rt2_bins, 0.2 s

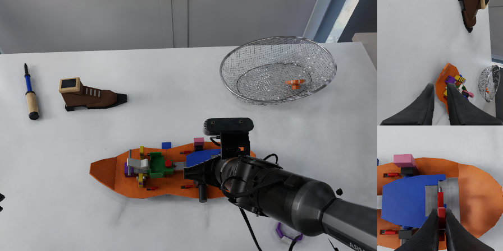R 356 -86 86, 53 3 -85, 2 -100 -2, 6. L 263 297 172, 65 -37 -67, 58 -33 74, 15. Camera 83 -6 643, 56 -2 -83, -3 -100 0

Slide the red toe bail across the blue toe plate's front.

0 128 128 127 128 128 128 255 128 128 128 128 128 128 216
